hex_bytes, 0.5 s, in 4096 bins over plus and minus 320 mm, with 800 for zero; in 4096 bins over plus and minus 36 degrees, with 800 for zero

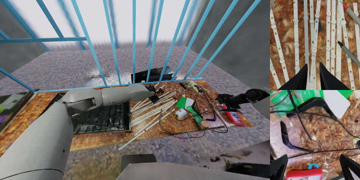R 695 541 320, -7 97 25, 5 -25 97, 89. L 190 601 401, 39 90 19, 47 -1 -88, 21. Base. Head 0 49. Camera 706, 0 75 66, 100 -1 0

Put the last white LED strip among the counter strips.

80080080080080080002555B68F6BC7E27C983AB06800800800800800
